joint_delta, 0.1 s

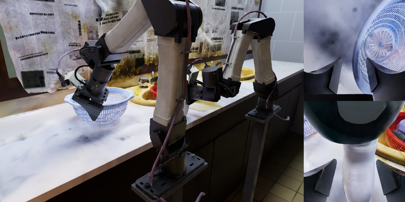R joints 69 111 34 65 62 11, 271 -8 76, 99 12 -10, 12 -99 0, 87. L joints 3 86 54 -25 -9 -45, 352 331 82, 52 19 -83, 69 -67 28, 53. Camera -296 663 367, 69 -65 -33, -69 -73 0

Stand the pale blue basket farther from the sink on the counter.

R497509492523482489500 L499499503500498496499
